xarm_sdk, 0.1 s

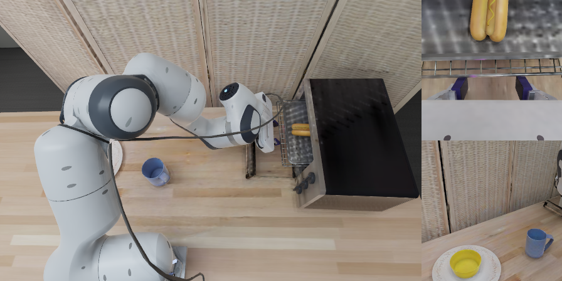R 452 -412 111, -1 -58 -82, -100 3 -1, 66. Camera 0 -249 927, 46 8 -89, 4 -100 -7
arm.set_servo_cartesian([452.0, -411.9, 111.5, -179.6, -35.2, -91.9])
arm.set_gripper_position(696)

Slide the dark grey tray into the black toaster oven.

arm.set_servo_cartesian([456.5, -452.4, 110.3, -180.1, -34.9, -90.6])
arm.set_gripper_position(703)
